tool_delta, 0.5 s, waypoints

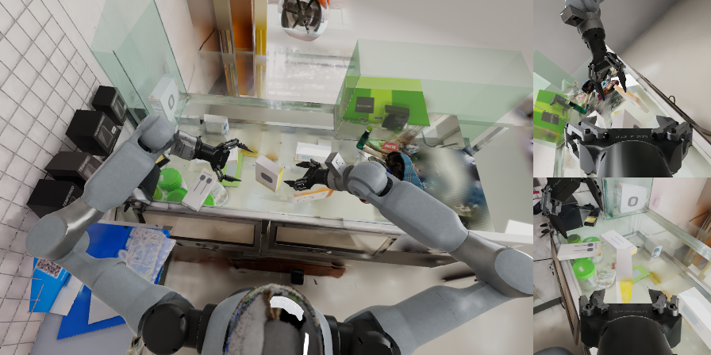R 98 849 436, -61 67 42, 57 -1 82, 76. L -50 797 431, 84 53 -5, -40 57 -72, 102. Camera 1038, 1 90 44, 100 -1 0

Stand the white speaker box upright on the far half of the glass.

R516497512501499498501 L501496506495500506500
